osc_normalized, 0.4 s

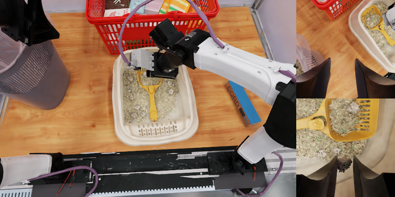R 314 -69 116, 26 33 -91, 96 -7 26, 22. L 294 219 380, 59 -50 -63, -64 -77 1, 42. Camera -34 5 717, 38 -2 -92, -5 -100 0

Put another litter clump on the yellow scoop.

[0.106, 0.086, -0.238, 0.082, -0.047, -0.010, 1.00, 0.000, 0.000, 0.000, 0.000, 0.000, 0.000, 0.00]
